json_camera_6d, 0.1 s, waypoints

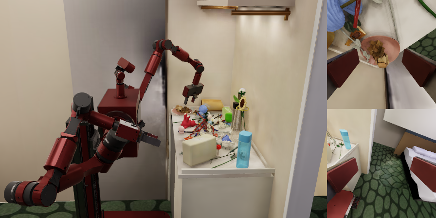R -31 115 1120, 92 35 14, 13 6 -99, 92. L 194 -55 2303, -22 79 57, -76 22 -61, 71. Base. Head 22 38. Camera 856, 0 -94 -34
{"right": {"position": [-0.031, 0.115, 1.120], "rotation": [0.358, -0.934, -0.007, 0.132, 0.059, -0.990], "gripper": 0.092}, "left": {"position": [0.194, -0.055, 2.303], "rotation": [0.606, 0.566, -0.559, -0.764, 0.219, -0.606], "gripper": 0.071}, "base": [0.000, 0.000, 0.000], "head": [0.381, 0.662]}

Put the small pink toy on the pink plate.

{"right": {"position": [-0.031, 0.115, 1.120], "rotation": [0.357, -0.934, -0.007, 0.132, 0.058, -0.990], "gripper": 0.092}, "left": {"position": [0.164, -0.036, 2.147], "rotation": [0.330, 0.616, -0.715, -0.936, 0.115, -0.333], "gripper": 0.072}, "base": [0.000, 0.000, 0.000], "head": [0.378, 0.659]}
